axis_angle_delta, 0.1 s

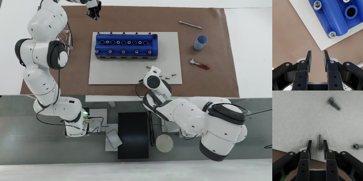R 244 -102 25, 39 3 -92, 29 -95 9, 27. L 636 256 206, -1 1 -100, -86 51 1, 27. Camera -181 -22 1149, 29 0 -96, 0 -100 0

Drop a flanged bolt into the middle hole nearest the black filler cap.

right position: 0.2 -0.7 -0.1; rotation: -0.86 -0.47 -0.19 0.7; gripper: 2.7
left rotation: -0.28 0.15 0.95 0.1; gripper: 2.7
